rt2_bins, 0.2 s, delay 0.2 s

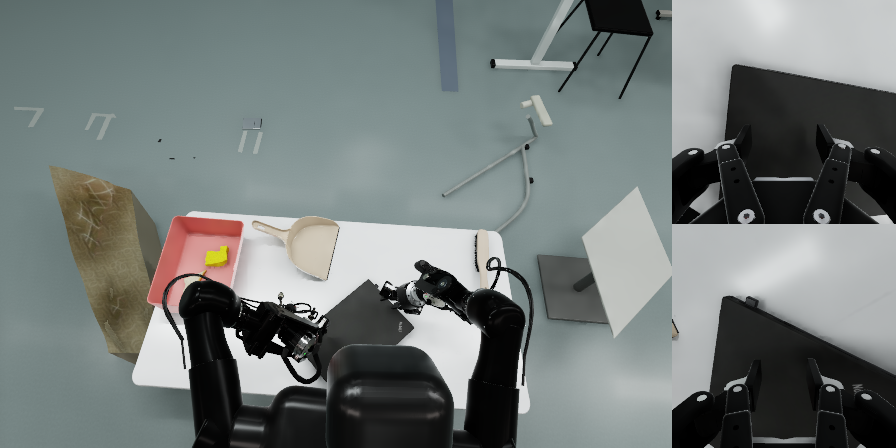R 408 -108 62, 15 35 -92, -40 -83 -38, 42. L 277 102 55, 21 -15 -97, 80 -54 26, 62. Camera -16 47 1278, 49 2 -87, 7 -100 2

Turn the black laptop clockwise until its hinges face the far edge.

0 132 127 128 129 127 134 142 126 130 129 129 127 133 50
